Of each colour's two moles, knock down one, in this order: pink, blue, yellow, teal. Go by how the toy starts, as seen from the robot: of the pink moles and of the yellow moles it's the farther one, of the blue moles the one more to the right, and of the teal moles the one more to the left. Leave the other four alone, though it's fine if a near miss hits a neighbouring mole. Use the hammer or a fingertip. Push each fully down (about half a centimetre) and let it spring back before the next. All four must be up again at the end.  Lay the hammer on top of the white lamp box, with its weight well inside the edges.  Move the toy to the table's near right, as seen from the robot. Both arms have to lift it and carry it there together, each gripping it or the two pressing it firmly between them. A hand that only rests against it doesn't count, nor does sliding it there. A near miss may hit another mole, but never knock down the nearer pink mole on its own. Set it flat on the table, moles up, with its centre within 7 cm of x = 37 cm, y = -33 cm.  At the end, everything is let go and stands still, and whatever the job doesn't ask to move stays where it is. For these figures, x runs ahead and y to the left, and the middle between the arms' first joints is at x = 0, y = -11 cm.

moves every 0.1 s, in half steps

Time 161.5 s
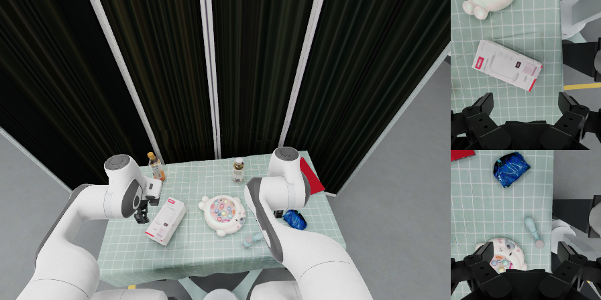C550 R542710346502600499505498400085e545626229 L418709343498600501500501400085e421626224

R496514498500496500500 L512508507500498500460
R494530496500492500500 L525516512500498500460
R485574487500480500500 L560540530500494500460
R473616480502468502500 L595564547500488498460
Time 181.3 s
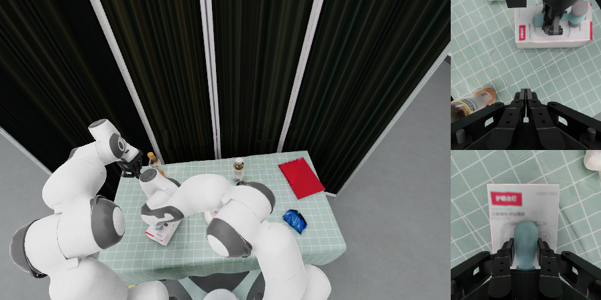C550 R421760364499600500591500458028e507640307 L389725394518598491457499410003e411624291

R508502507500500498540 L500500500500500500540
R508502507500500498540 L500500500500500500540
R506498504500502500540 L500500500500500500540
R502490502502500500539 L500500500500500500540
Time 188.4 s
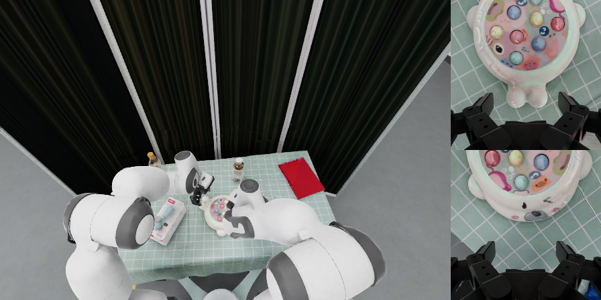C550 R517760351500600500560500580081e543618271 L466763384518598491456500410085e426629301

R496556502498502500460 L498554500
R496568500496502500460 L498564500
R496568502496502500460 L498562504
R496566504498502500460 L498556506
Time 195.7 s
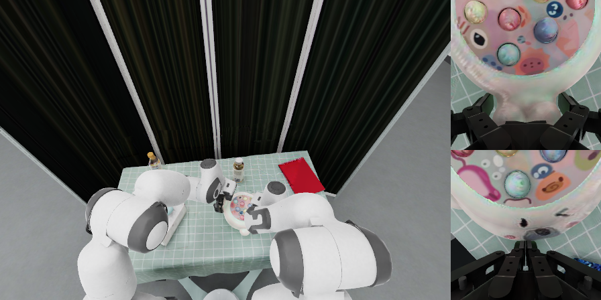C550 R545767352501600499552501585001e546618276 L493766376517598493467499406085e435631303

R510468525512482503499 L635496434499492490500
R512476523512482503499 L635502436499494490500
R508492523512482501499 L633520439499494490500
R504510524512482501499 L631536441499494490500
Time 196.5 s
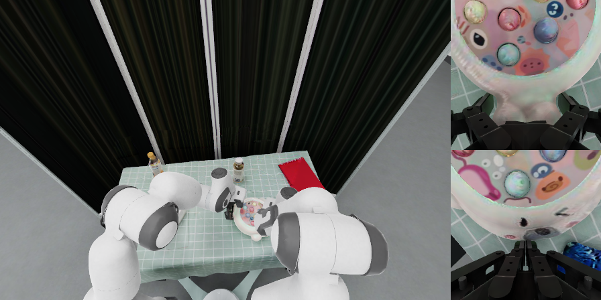C550 R557774349501600499547501588001e548620284 L504775370519598493472499404085e441636307

R449514538510490503499 L585528468501500490500
R447506540510490503499 L582518470501502492500
R447498538508490503499 L578510472503502492500
R447494538508490503499 L576504471503502492500
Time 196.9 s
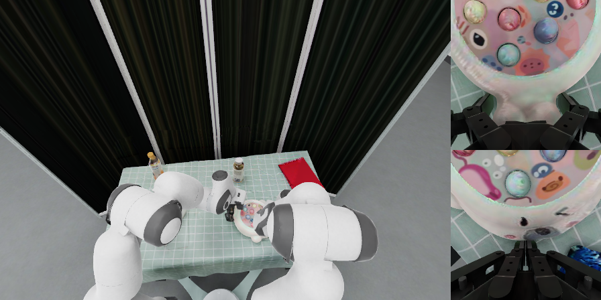C550 R557778349501600499547501588001e547621290 L505780370518598493472498404085e442638310

R449490536508490503499 L572502471503500492500
R451488535508490503499 L568502471501500492500
R452488533508490503499 L566502473501500492500
R454488533508492503499 L564502473501500492500
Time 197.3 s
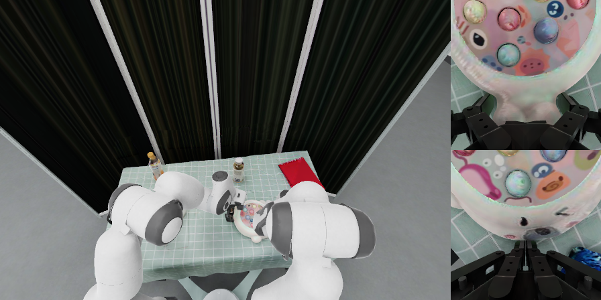C550 R557779349501600498546501589001e547622291 L505781370518598492472498404085e443639310

R456490529508492503499 L560502474501500492500
R458492527506492502499 L558504474503500492500
R464494523506492502499 L548502479502500494500
R470494520504494502499 L541500483
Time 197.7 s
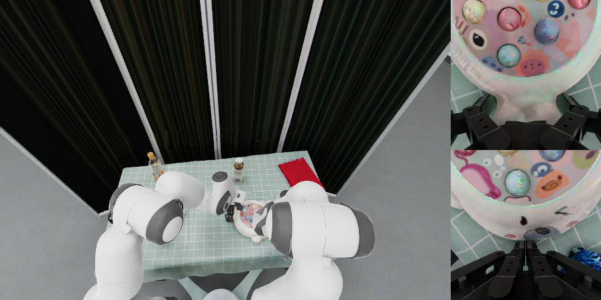C550 R557779349501600499546501589001e547622291 L505782370518598492472498404085e443639311

R475496516504494502499 L535498486
R479496515504494502499 L531498488
R483496513504496502499 L525498490502500496500
R485498511 L521498493
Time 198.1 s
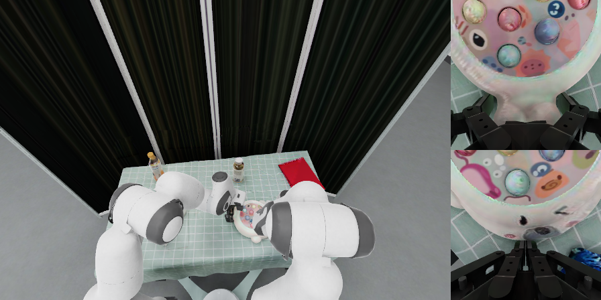C550 R557779349501600499546501589001e547622291 L504782370518598492472498404085e443639311

R489498509 L514498495504498496500
R491498507 L512498497
R492498505 L512498497
R492498505 L512498497
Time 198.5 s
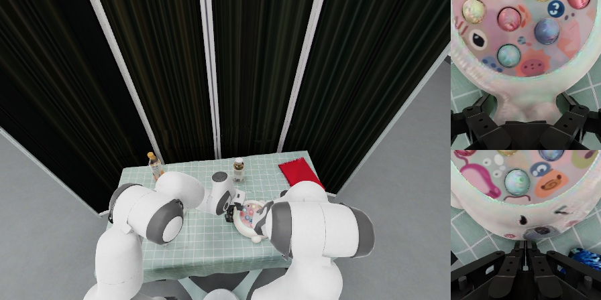C550 R557779349501600499546500589001e546622292 L504782370518598492473498404085e443639311

R492498505 L512498497
R492498505 L512498497
R492498503 L512498495
R492498503 L512498495
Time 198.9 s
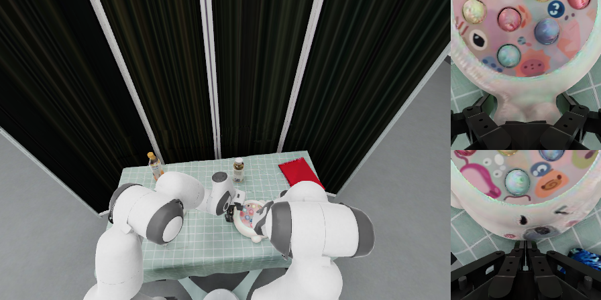C550 R557779349501600500546500589001e546622292 L504782370519598493473498404085e443639311

R492498503 L512498495
R492498503 L510498495
R492498503 L510498495
R492498503 L510498495
R492498503 L510498495
R500500498500498500540 L494500498500500500500
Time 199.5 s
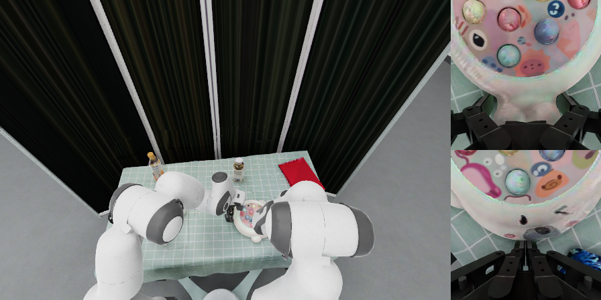C550 R557779350500600500545500589003e546622292 L504782370519598493473499404085e443639311

R510500495500500500540 L478500502
R515486493500500500540 L470484504
R517470489500500500540 L464470503
R519434489500500500540 L462434503
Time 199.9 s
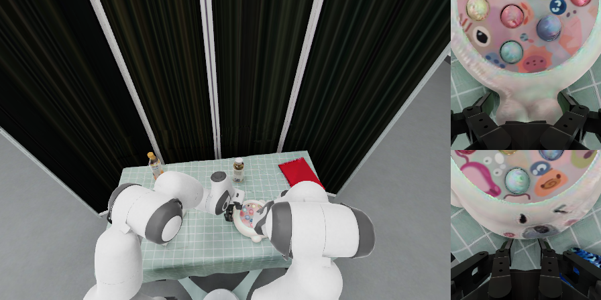C550 R558778350501600500545499590035e547621289 L503781372519598494473499404085e442638310

R517398485498502500540 L462400499
R513376483498504502540 L466376494
R511364483500504502536 L471366488
R511396481500504500528 L473400484
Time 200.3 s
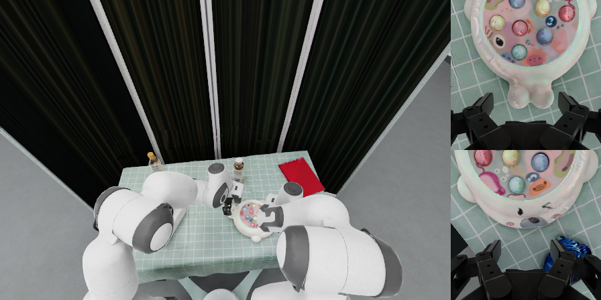C550 R558766351501600500544500590066e550618275 L502768374519598495473500404085e438633304

R512434477500504500519 L474440478
R512468475498504498510 L475476478
R512492471 L477498478494498502500
R514500471494504498500 L479502482492498499500
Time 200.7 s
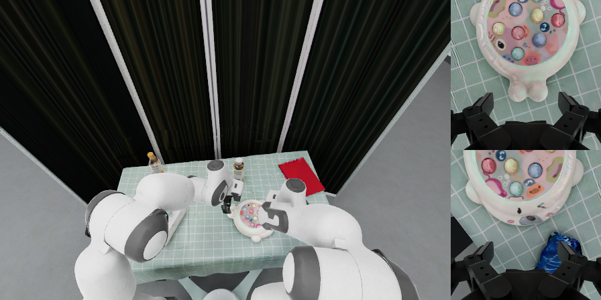C550 R558758352500600502545498589085e551618265 L501761373518598496472501404085e437629299

R514500471 L481498487494498500500
R514498475 L483496489
R514498475 L485496491
R514498475 L485496491
R514498475 L485496491
R514498475 L485496491
R514498475 L485496491
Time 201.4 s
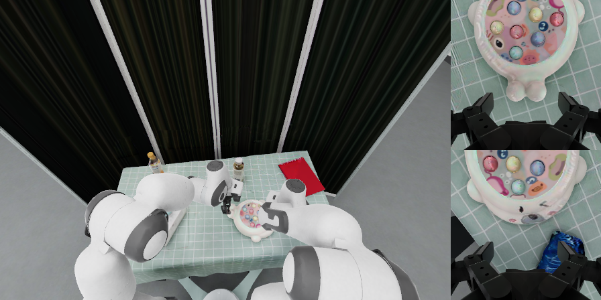C550 R559759350500600500545500589085e551618264 L501761372518598495473500404085e437629299

R511496481 L485494491
R507494486 L488494493
R503494492 L492492493
R502496496 L496494494
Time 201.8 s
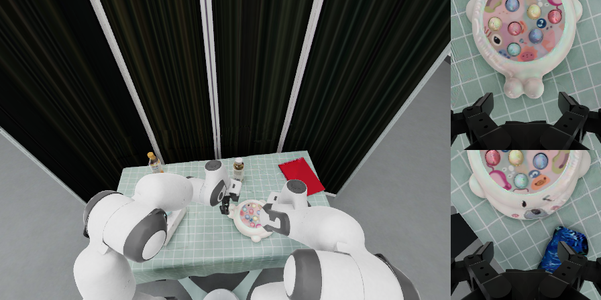C550 R560758349501600499546500589085e551618263 L499761372519598494474499404085e436629299

R502498496 L498494494
R502498498 L498494496
L498494498
L496496498
L496496498
L496496498
L498496498
L498496496
L498496498
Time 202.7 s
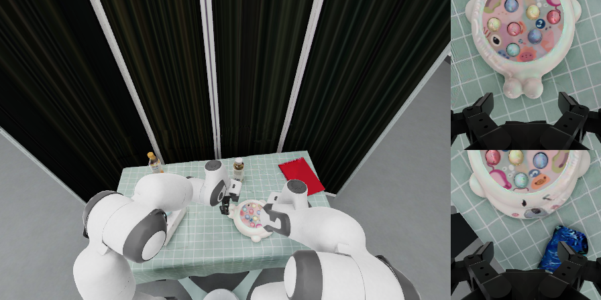C550 R560758348501600499546500589085e551618262 L499761371519598494473499404085e436629298

L498496498
L498496498
L498496498
L498496498
L498496498
hold
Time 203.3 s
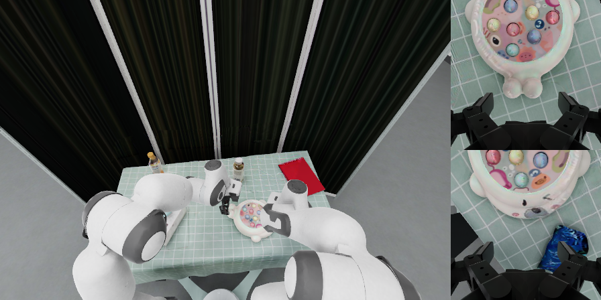C550 R560758348501600499546500589085e551618262 L499761371519598493473499404085e436628298

hold
hold
hold
hold
